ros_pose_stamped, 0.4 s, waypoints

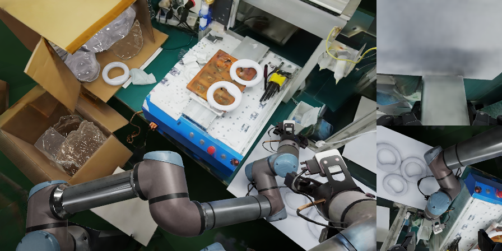R 372 -356 428, 49 1 -87, -1 100 0, 88. L 705 -430 47, 80 -21 -56, 26 97 0, 64. Camera 186 -100 994, 39 11 -91, 28 -96 0
right_pose: {position: {x: 0.3721, y: -0.3564, z: 0.4280}, orientation: {x: -0.004, y: 0.968, z: 0.004, w: 0.251}}
right_gripper: {position: 0.0876}
left_pose: {position: {x: 0.7052, y: -0.4295, z: 0.0472}, orientation: {x: 0.115, y: 0.875, z: -0.060, w: 0.466}}
left_gripper: {position: 0.0638}

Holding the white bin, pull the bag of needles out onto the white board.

right_pose: {position: {x: 0.4008, y: -0.3730, z: 0.4175}, orientation: {x: 0.013, y: 0.968, z: -0.001, w: 0.252}}
left_pose: {position: {x: 0.7052, y: -0.4296, z: 0.0472}, orientation: {x: 0.115, y: 0.875, z: -0.060, w: 0.466}}
left_gripper: {position: 0.0237}
